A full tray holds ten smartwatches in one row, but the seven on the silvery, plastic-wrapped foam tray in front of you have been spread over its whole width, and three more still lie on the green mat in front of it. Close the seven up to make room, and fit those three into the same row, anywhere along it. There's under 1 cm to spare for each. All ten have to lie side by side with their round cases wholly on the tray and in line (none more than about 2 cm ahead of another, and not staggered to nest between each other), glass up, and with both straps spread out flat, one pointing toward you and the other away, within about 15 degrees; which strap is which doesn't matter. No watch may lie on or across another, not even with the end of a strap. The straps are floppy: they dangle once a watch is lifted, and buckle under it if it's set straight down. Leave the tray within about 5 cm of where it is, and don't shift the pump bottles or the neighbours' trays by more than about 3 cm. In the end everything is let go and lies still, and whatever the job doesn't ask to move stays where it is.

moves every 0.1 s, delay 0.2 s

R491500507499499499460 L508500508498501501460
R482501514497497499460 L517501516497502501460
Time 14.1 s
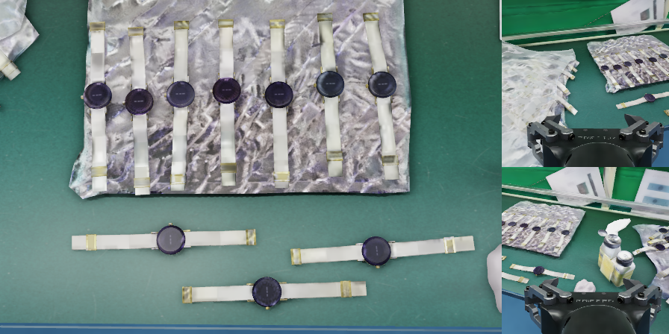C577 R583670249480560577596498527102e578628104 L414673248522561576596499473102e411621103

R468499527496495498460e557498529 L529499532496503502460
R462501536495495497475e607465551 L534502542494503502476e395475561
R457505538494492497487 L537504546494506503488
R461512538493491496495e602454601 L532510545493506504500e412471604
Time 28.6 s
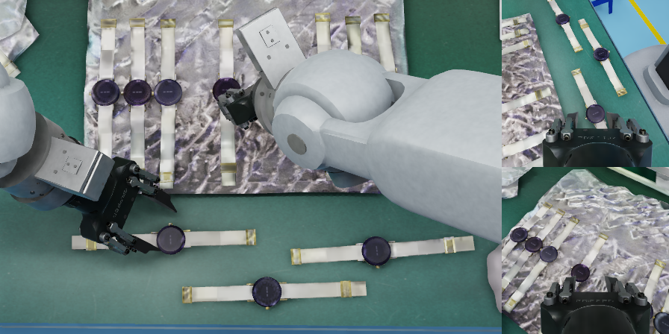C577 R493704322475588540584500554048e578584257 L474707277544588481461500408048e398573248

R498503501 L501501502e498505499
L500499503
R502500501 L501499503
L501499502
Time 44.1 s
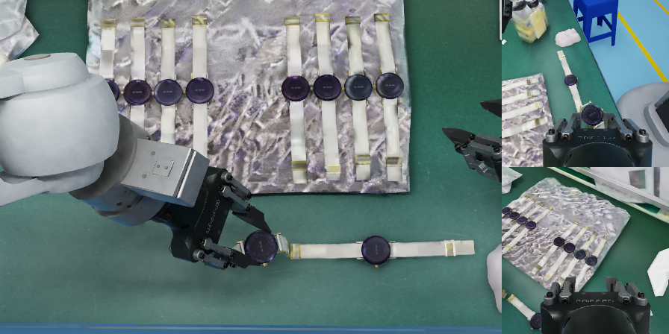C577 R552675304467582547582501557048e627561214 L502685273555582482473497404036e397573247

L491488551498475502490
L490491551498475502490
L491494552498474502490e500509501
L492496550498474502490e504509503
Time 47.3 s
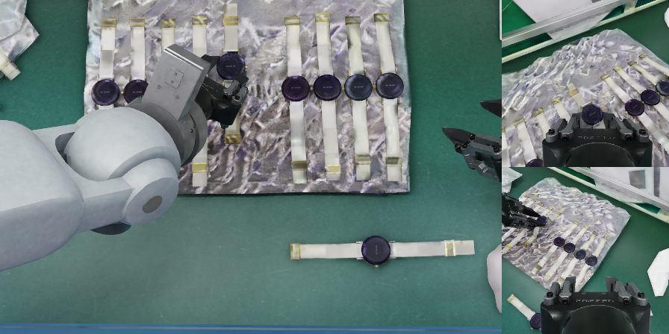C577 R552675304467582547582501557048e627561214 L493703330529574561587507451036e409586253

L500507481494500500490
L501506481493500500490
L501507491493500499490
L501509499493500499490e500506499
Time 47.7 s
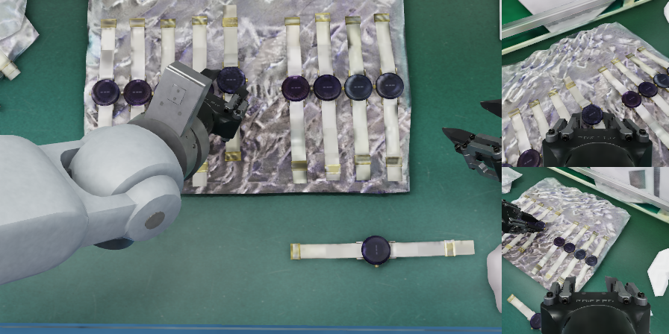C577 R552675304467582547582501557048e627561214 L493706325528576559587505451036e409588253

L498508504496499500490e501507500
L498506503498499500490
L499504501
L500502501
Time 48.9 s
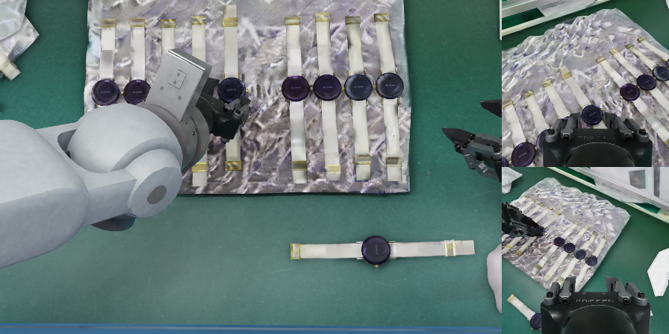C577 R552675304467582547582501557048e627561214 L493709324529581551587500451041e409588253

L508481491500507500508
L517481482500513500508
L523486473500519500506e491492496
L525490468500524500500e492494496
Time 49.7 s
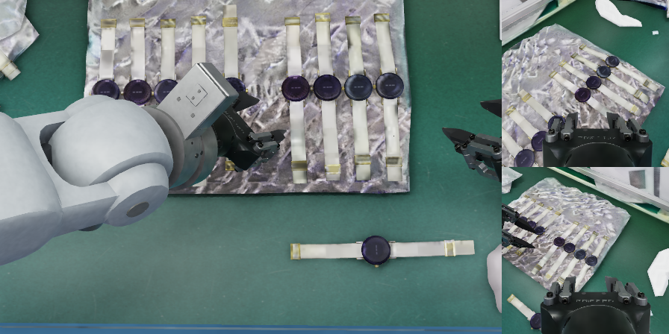C577 R552675304467582547582501557048e627561214 L507697309547581536561500421048e405580252

L525503471500524501500e512502506
L525505472500524501500e514505506
L527507472500524500500
L527509473500524500500
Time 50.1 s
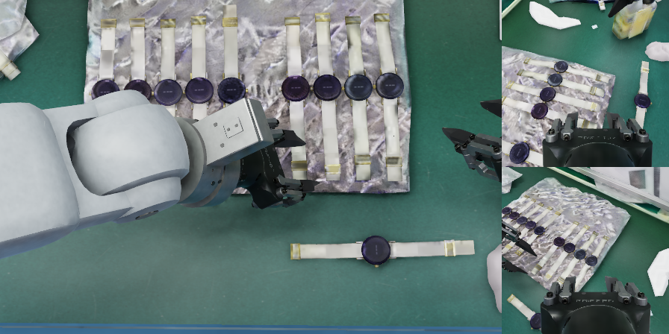C577 R552675304467582547582501557048e627561214 L518698295557581516527500404048e411579254

L523513473500524501500
L522516474501524501500
L519518478500524500500e526521506
L516520482500524501500e526527504
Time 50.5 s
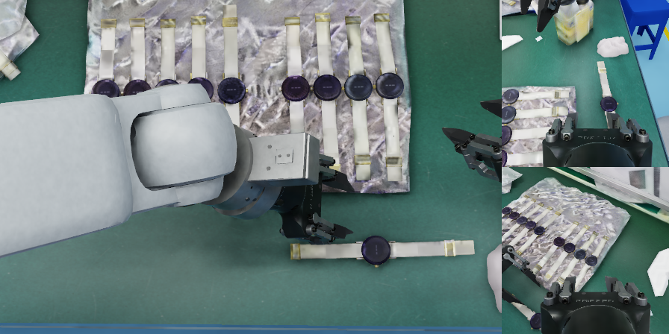C577 R552675304467582547582501557048e627561214 L530701281559581494490500401048e422581258

L512515492501518500500
L511509496501514499500
L502506501500507500500
L498504503e500508499
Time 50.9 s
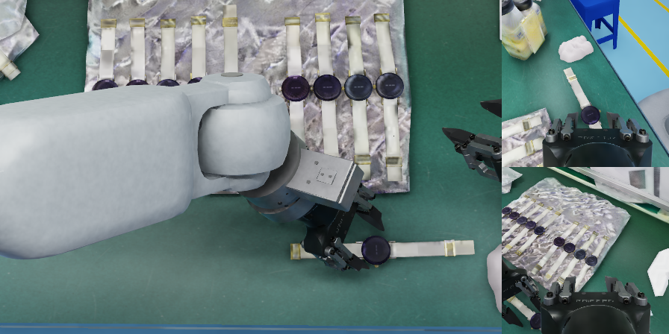C577 R552675304467582547582501557048e627561214 L536708273554580475458500409048e433588259

L497502503e496506499
hold
hold
hold
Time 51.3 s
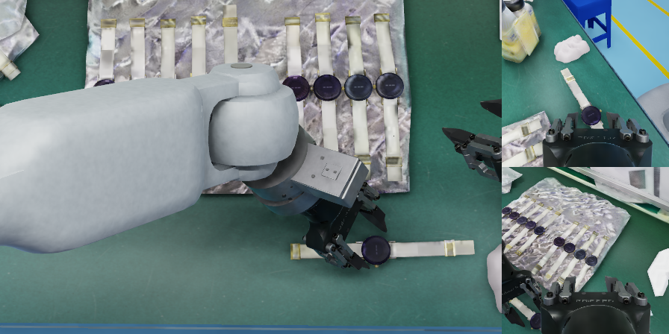C577 R552675304467582547582501557048e627561214 L536709273553580473455500411048e435591259

hold
L501507500500503501500
L504512499500505501500
L504513499501503500500
L500511500e496518497
L498506500e493517496
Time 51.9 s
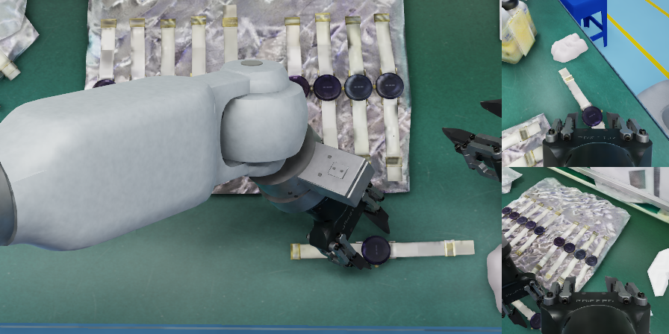C577 R552675304467582547582501557048e627561214 L538711273551581471451500413048e437593259

L502501500
L502499501500500500475
L501500500500500500475
L502492499500501500483e493504498
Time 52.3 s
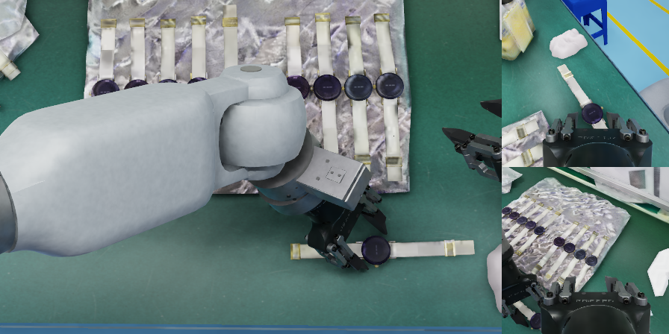C577 R552675304467582547582501557048e627561214 L537714273551581472451500413044e436597258

L501484499500501500488e489502498
L502471499499500499488
L502465498499500499488
L503476499
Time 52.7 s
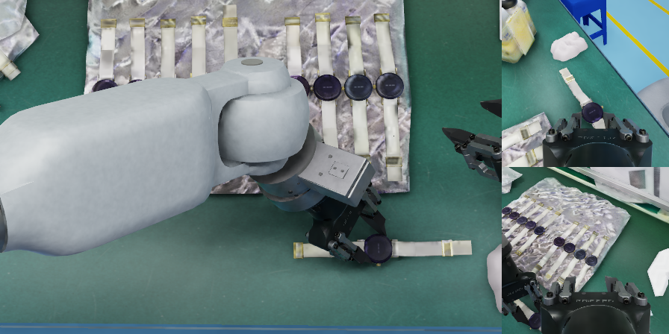C577 R552675304467582547582501557048e627561214 L537710273550581471451500413036e433598258

L502492498e495501499
L500500497e497505499
hold
hold
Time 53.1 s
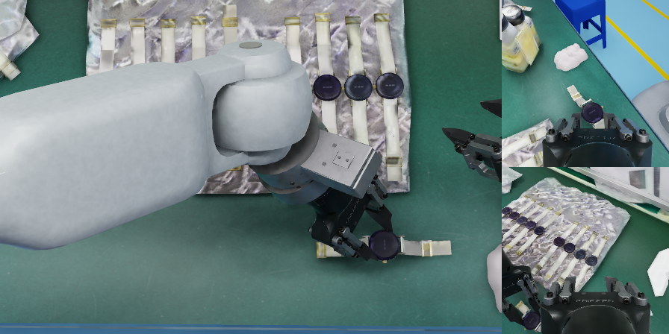C577 R552675304467582547582501557048e627561214 L537702273551581471451500413036e431594258

hold
L499489500
L499479502
L495468510500494500490
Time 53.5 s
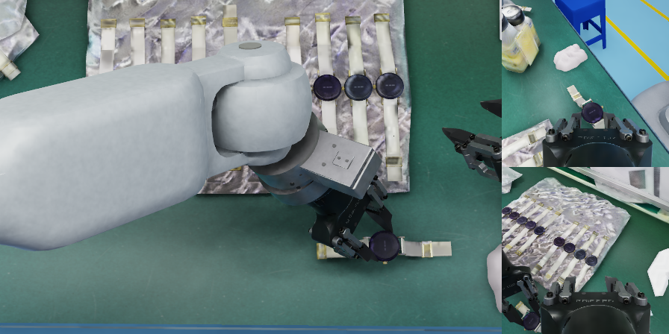C577 R552675304467582547582501557048e627561214 L537702273551581471451500413036e429594258

L491464515499488501490e473490495
L486468522499483501490e468495492
L486472525498480501490
L482479527498478502490
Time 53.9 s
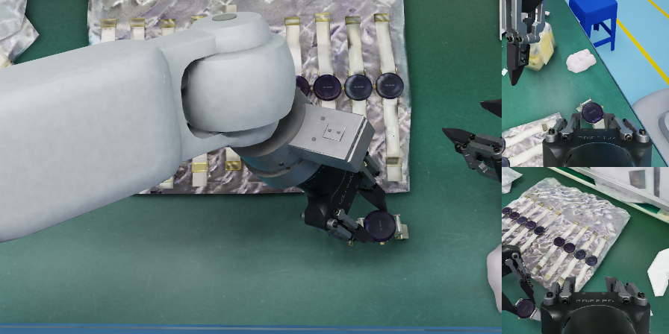C577 R552675304467582547582501557048e627561214 L534690279553581477463498407036e422589257

L481481531498478501490
L480486531498478501490
L479489534498478502490
L480492533498478502490
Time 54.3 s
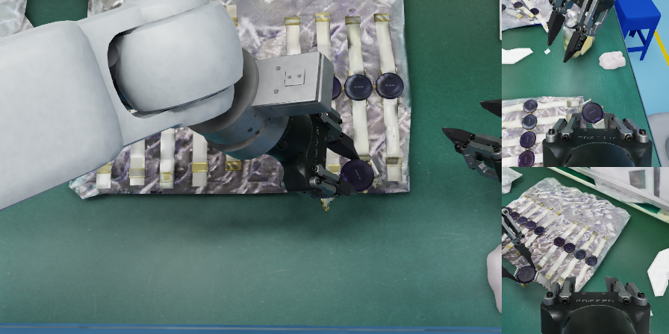C577 R552675304467582547582501557048e627561214 L526682292556582493495495400036e411588254

L480494535498478502490e492494497
L480496534497478501490e496490499
L477498538498478503490
L475501539498477503490
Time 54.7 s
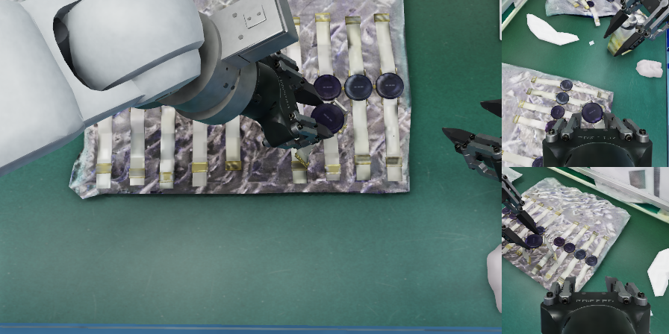C577 R552675304467582547582501557048e627561214 L518678306554584508528491404036e406587252

L477501540499477503490
L478503539498478503490e513483506
L479504539498478503490e516487507
L480505542499477504490
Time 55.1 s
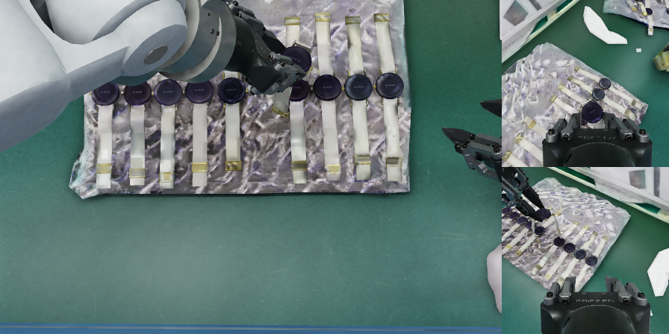C577 R552675304467582547582501557048e627561214 L510678322546586522559489420036e408582253

L482506540499477503490
L490506531498482502490
L493505525499485501490e522495507
L497516501495492501490e516495505
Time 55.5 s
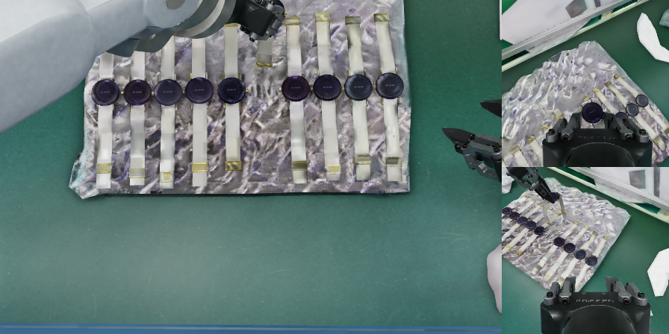C577 R552675304467582547582501557048e627561214 L503681337534588533582490443036e415581256

L496528479490498501490
L499524460489500500490
L502513450490500500490
L504511444491501500490e487488496
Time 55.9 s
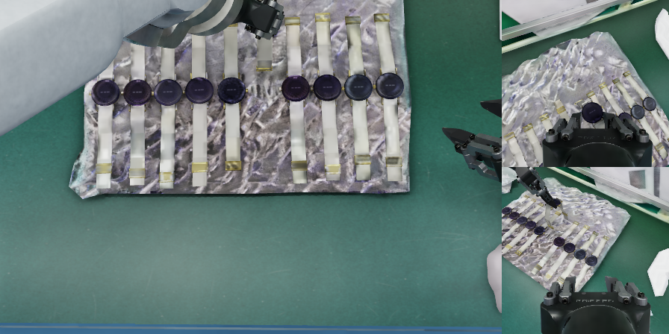C577 R552675304467582547582501557048e627561214 L502687335530592527587485453036e419580257

L505513445493501500490e490489496
L502519452495501500490
L502522458497501500490
L501515481502501500490
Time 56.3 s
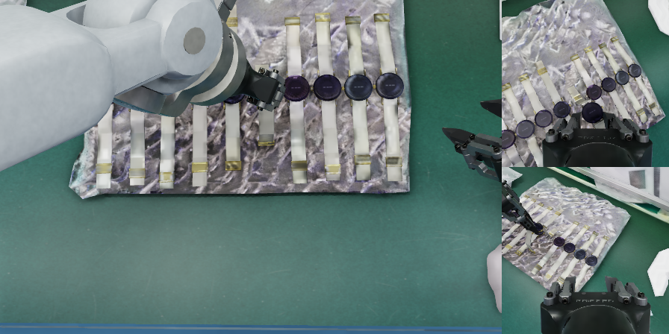C577 R552675304467582547582501557048e627561214 L503693314530594517587480456036e415578256

L501507500506501501490e503491501
L499502520513500501490e505491502
L498503528517501502490
L497509527519501502490
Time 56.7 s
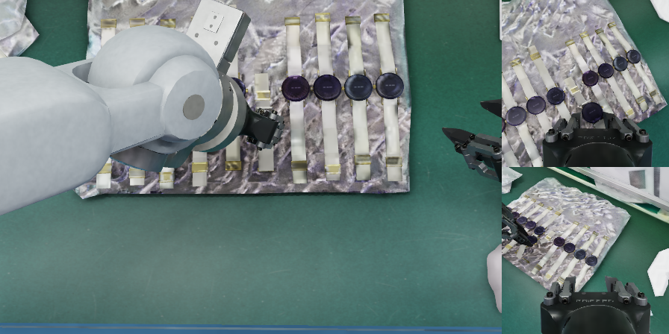C577 R552675304467582547582501557048e627561214 L503697310530593523587483454036e413579255

L498512527520500501490
L499515522518500501490
L499515522517501502490
L499513518514501502490e504524500
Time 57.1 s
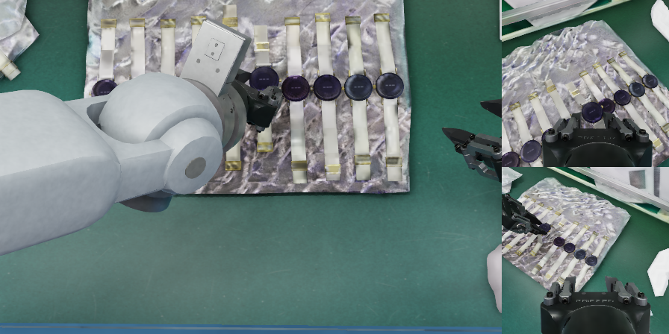C577 R552675304467582547582501557048e627561214 L503700324529582549587498452036e414582256

L497510515510500501490e501522499
L498508500503499500490
L499506487497499500490
L502506481494500499490
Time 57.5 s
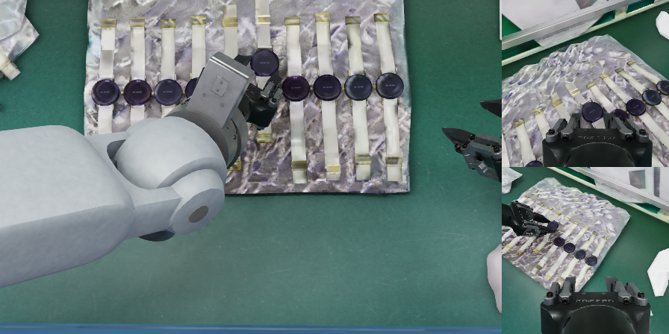C577 R552675304467582547582501557048e627561214 L503704330529573562587508451036e416589256

L502505482494500499490
L502507491493500500490
L502509498493500500490
L500506505496500499490e500507499
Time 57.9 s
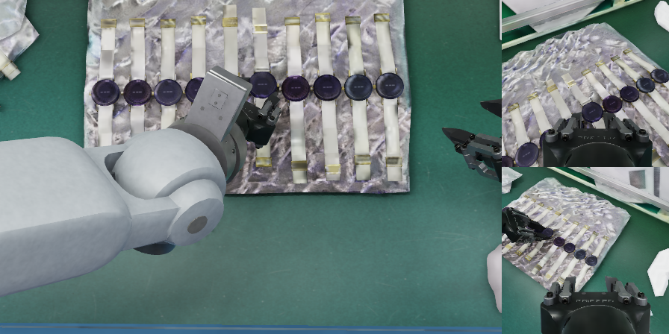C577 R552675304467582547582501557048e627561214 L502707323528578556587504451036e415590255

L499505504e499507499
L498503503
L500501502
hold
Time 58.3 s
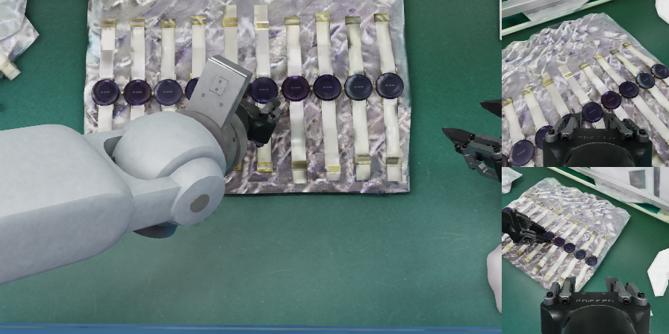C577 R552675304467582547582501557048e627561214 L503710323529580552587500451036e415591255

hold
hold
L500500500499500500514
L500499500499500500505
L499494500
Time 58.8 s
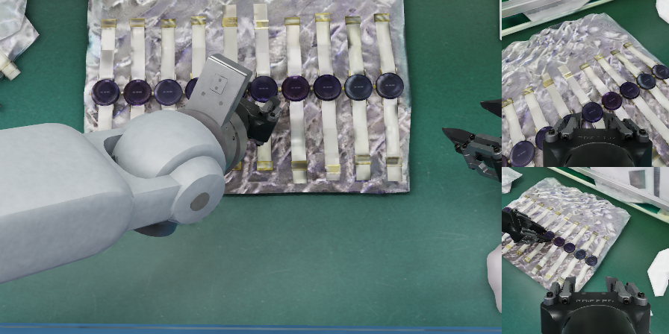C577 R552675304467582547582501557048e627561214 L503710323529580552587500451037e415591255

L499490501
L500485501
L501482499
L492475496500501500508
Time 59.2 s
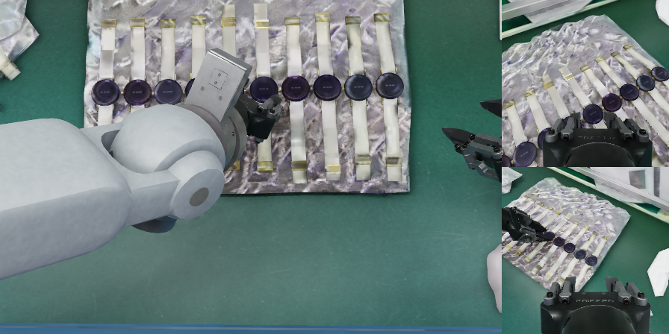C577 R552675304467582547582501557048e627561214 L503707324529581551587500451041e414589255

L483470493500502500508
L464467487500502500505e455483479
L452468480499503500500e444485469
L446472477499503500500
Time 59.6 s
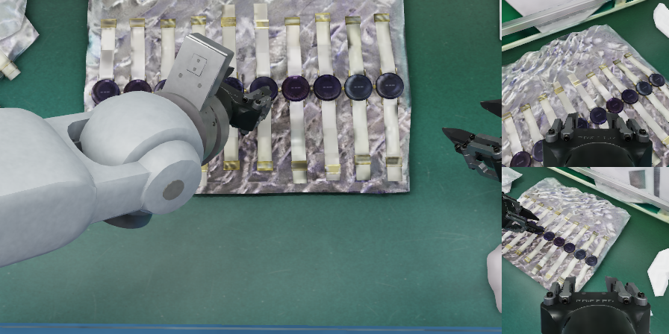C577 R552675304467582547582501557048e627561214 L497697323529581551587501450047e406583252

L449472477500503500500
L445478474499503500500
L443480475498503500500e452493447
L442481476499503500500e456498442
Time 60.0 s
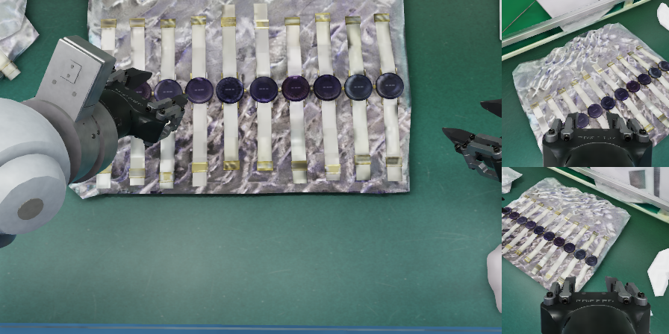C577 R552675304467582547582501557048e627561214 L473685315530581550585501447047e384576237

L444479478500503499500
L453484481
L462488485499501500500
L482494491
